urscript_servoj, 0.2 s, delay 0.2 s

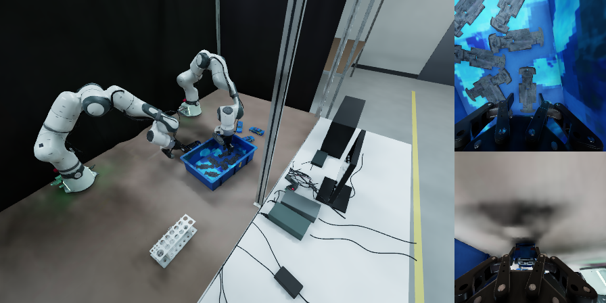R joints 61 42 4 -102 134 169 33, 320 103 23, 15 68 -71, -97 23 2, 49. L joints 0 43 -28 -104 29 139 68, 581 249 26, -1 0 -100, -93 37 1, 62. Camera 1220 -664 1020, -43 61 -67, 82 58 0
servoj([1.0633, 0.7397, 0.0712, -1.7882, 2.3423, 2.9545, 0.5733]) # right
rq_move(112) # right
servoj([0.0079, 0.7440, -0.4924, -1.8080, 0.5105, 2.4216, 1.1853]) # left
rq_move(77) # left

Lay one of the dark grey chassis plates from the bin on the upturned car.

rq_move(229) # right
servoj([-0.0098, 0.7616, -0.4761, -1.8045, 0.5150, 2.4392, 1.1742]) # left
rq_move(76) # left
